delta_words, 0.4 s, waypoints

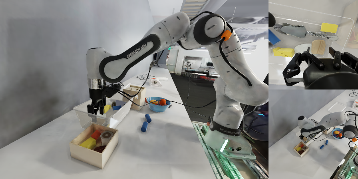R -169 319 505, 0 100 1, -18 1 -98, 74. Camera 366, 2 28 96, 100 -8 0

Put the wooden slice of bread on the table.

R left 2 down 30 away 4 cw 1 close 1
